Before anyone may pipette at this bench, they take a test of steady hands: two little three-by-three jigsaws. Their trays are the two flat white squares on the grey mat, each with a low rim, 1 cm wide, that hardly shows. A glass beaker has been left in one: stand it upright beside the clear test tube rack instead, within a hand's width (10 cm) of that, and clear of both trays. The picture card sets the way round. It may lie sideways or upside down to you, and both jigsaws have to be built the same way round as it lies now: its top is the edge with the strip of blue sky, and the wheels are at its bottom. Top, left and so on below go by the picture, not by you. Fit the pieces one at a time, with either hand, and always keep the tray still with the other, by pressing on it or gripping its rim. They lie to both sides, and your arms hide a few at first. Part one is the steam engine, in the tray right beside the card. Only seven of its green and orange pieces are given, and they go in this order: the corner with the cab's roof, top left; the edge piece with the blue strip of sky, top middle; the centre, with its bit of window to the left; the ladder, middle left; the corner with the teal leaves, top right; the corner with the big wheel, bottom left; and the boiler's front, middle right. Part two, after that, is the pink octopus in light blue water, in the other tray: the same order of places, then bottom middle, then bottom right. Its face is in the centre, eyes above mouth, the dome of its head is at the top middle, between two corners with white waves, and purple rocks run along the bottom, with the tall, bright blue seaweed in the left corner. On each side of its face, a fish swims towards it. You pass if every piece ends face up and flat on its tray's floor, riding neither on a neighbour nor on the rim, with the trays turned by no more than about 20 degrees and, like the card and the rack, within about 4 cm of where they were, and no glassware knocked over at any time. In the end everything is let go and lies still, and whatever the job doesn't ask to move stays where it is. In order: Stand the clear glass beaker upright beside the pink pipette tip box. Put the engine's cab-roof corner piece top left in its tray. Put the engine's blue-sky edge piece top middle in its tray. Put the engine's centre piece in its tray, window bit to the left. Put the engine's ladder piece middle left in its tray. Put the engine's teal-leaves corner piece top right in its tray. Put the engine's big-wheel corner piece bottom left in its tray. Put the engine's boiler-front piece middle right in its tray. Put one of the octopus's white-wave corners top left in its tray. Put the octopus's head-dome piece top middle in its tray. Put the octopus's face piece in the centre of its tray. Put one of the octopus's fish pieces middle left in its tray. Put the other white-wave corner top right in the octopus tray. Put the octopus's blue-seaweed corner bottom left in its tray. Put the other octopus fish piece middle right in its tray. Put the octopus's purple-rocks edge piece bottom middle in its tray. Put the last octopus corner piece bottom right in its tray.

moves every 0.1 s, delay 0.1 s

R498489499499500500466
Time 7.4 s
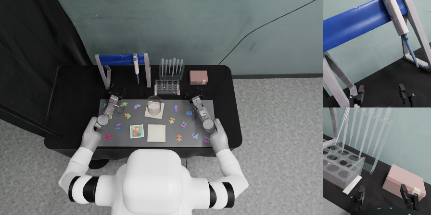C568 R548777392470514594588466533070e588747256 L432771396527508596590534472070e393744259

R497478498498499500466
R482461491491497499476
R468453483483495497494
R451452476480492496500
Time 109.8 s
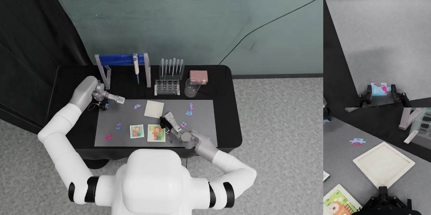C568 R498794353443547568577500564000e596739262 L408796373500600500483500402039e385702301

L499500500500499500494e500493503
L500500500500500500494e500493502
L498499499500501501504
hold
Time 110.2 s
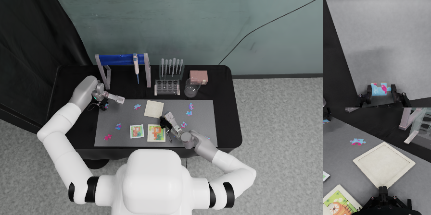C568 R498794353443547568577500564000e595739263 L408796373500600500483500401039e385701302

hold
hold
hold
hold
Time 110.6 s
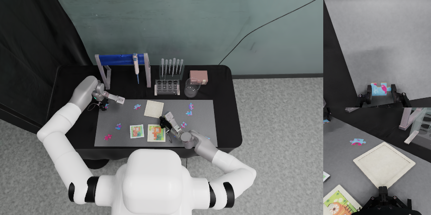C568 R498794353443547568577500564000e595739263 L408796373500600500483500402039e385701302

hold
hold
hold
R500501500 L507493500500501500500
R500502500 L513486501500503500500
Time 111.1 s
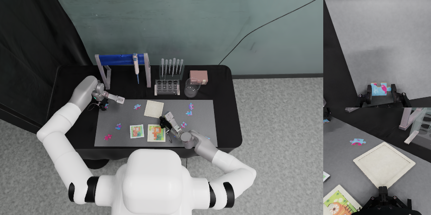C568 R498794353443547568577500564000e595739263 L408795373500600500483500402039e385700302

R501502499 L535488502500518500500
R501502499 L552494503500531500500
L565498502500536500500e526491523
L562499502500535500500e529490524
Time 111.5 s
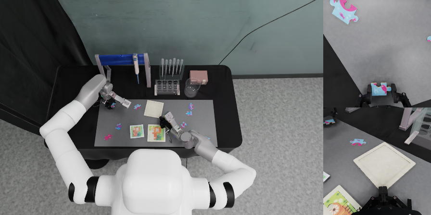C568 R497794353443546568577500564000e595739263 L423792373500600500455500411039e389699306

L561499502500536501500
L561500503500536501500
L562500503500535500500
L561499503500535500500
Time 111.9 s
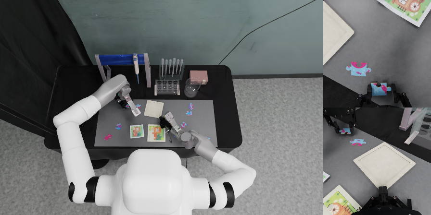C568 R497794353443546568577500564000e595739263 L448792373500600500417500444039e403696314

L561499503500535500500e548494517
L562500503501535500500e553494515
L560499504501535501500
L560500502500535501500
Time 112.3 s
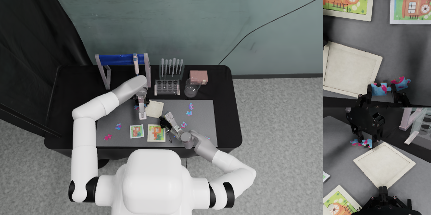C568 R497794353443546568577500564000e595739263 L472792373501600500400501492039e422695319

L556501502500521501500
L551502500500507501500
L533506500
L519509498
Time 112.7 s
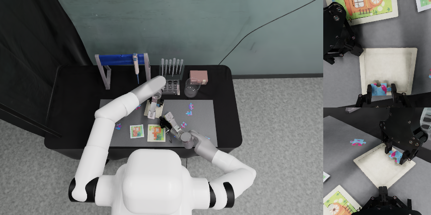C568 R497794353443546568577500564000e595739263 L493792373500600500401500517039e442698319

L505507499
L502503499
hold
hold
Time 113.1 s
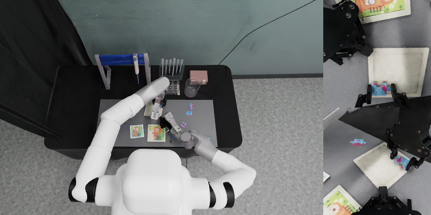C568 R497794353443546568577500564000e595739263 L495793373500600500401500517039e448700317

L501501498
L501501498
hold
hold
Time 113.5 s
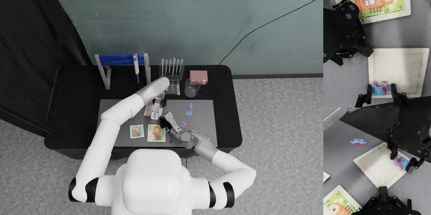C568 R497794353443546568577500564000e595739263 L495794373500600500401500517039e448700317

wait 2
R501502499
R501502499
R501502500
R501502500
R501502500
R501502500
R501502500
R501502500
R501502500
R501502500
R501502500
R501502500
R501502500
R501502500
R501502500
R501502500
R501495499
R501487499
R500485500
R498483503
R497486504
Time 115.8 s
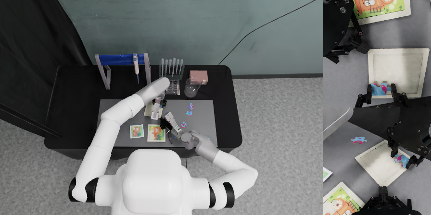C568 R498794351444549567577501564000e597738262 L495794373500600500401500517039e448700317

R497488505
R498490505
R498490505
R498490506
R498490506
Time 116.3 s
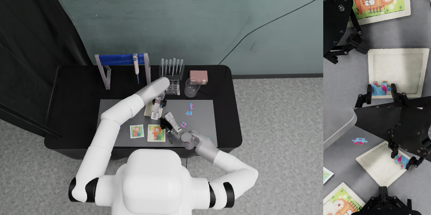C568 R498792351444549567577501564000e597738262 L495794373500600500401500517039e448700317

R498493504
R498496502
R499497501
R499498501
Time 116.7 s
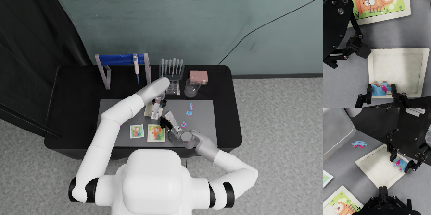C568 R498791352443547567577500564000e597738262 L495794373500600500401500517039e448700317

hold
hold
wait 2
R499504502
R498507504
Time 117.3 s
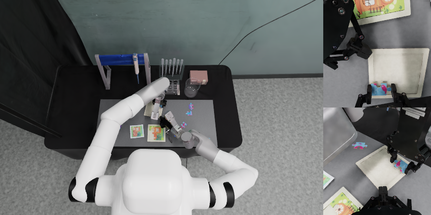C568 R498791353443547568577500564000e596738263 L495794373500600500401500517039e448700317

R498509503
R497508502
R498507501
R498505501
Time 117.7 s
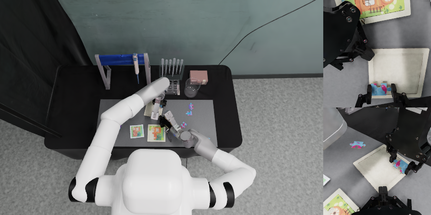C568 R497793354443547568577500564000e595739263 L495794373500600500401500517039e448700317

R499505499
R500504498
R500504498
R500504498
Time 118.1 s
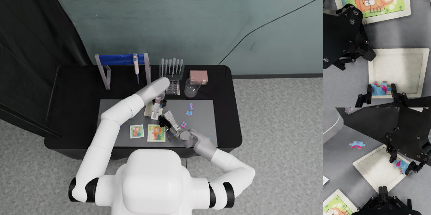C568 R497794355443546568577500564000e595739264 L495794373500600500401500517039e448700317

R500503498
R500503497
R500503497
R500503498
R500503498
R501503498
R501502498
R500502498
R500502499
R501502499
R501502499
R500502499
R500502499
R501502499
R501502499
R501502499
R501501499
R501500500
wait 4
L499500501
L498499502
L497500503
L497501504500502500500
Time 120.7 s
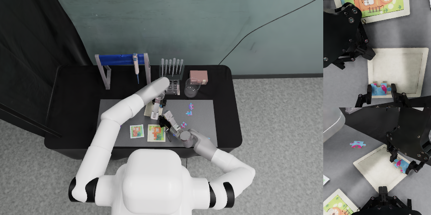C568 R497794354443547568577500564000e595739264 L495794373499600500401499517039e448700317

L497501502
hold
hold
L498500501
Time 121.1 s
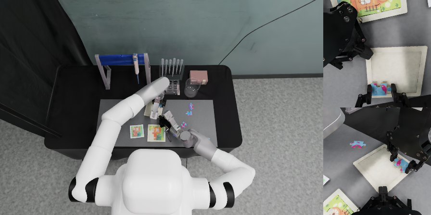C568 R497794354443547568577500564000e595739264 L495794374500600500402500519039e449700317

L498500501
hold
hold
hold
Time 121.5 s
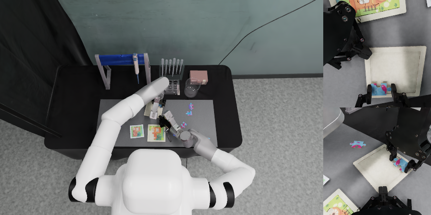C568 R497794354443547568577500564000e595739264 L494794374499600500402499519039e448700317

hold
hold
L500501500
L500502500500499499500
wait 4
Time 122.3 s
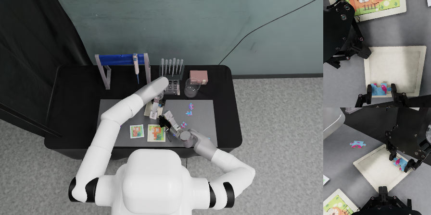C568 R497794354443547568577500564000e595739264 L494794374500600500402500518039e448700317

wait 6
L500500500500500500514
L500500500500500500508
L500500500500500500505
hold
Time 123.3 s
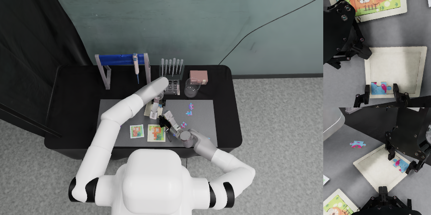C568 R497794354443547568577500564000e595739264 L494794374500600500402500518047e447700317

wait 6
L494493500500495500494
L488486500500491500494
L468481501500477500500
L453482500500465500500
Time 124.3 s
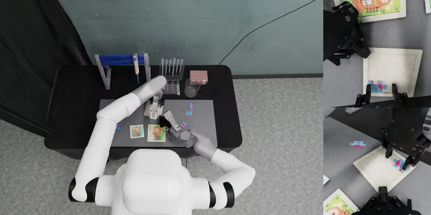C568 R497794354443547568577500564000e595739264 L491792373500600500400500506042e441698319

L445489499500458500500
L448495497500455500500
L454498496500454500500
L459498497500454500500
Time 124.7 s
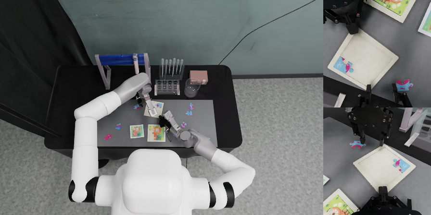C568 R497794354443547568577500564000e595739264 L470788374500600501416500446042e419695319

L468499496499454500500e475493494
L473500496499454499500e481493495
L478499499500454501500
L483500498500454501500
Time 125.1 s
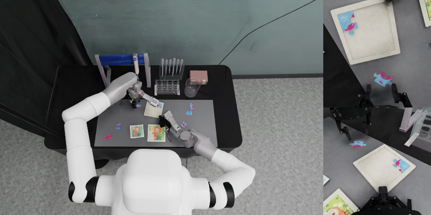C568 R497794354443547568577500564000e595739264 L458788373500600500469500405042e409694317

L495500497500454500500
L500500497500454499500
L509504497500464499500
L514508497499473499500
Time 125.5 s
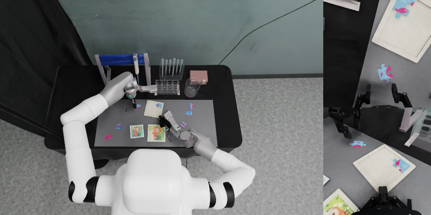C568 R497794354443547568577500564000e595739264 L455788373499600501535501406042e407698315

L515512497499486498500
L505512500
L502509499
L503503499
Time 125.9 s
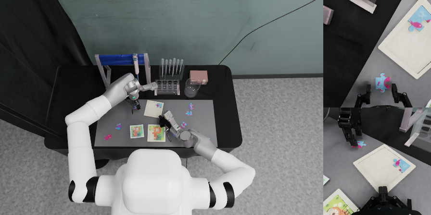C568 R497794354443547568577500564000e595739264 L459792372500600500551500414042e409702315

hold
hold
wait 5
Le503485505
Le507471509
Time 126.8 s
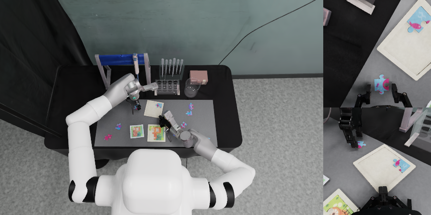C568 R497794354443547568577500564000e595739264 L460792372501600500551499414042e410701316

L493499503501501503500e510467510
L492499505502501503500
L491498510504501504500
L492498512504501503500
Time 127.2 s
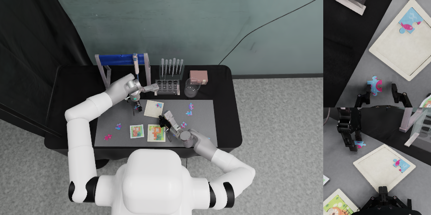C568 R497794354443547568577500564000e595739264 L461793370502600497551497414042e412694318

L496498508
L497498505
L499499502
hold
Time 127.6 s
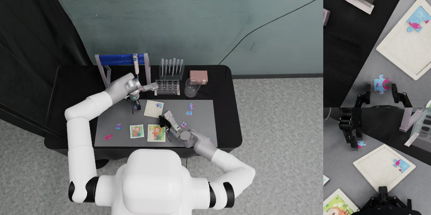C568 R497794354443547568577500564000e595739264 L459792372500600500550500414042e413692318

hold
hold
hold
hold
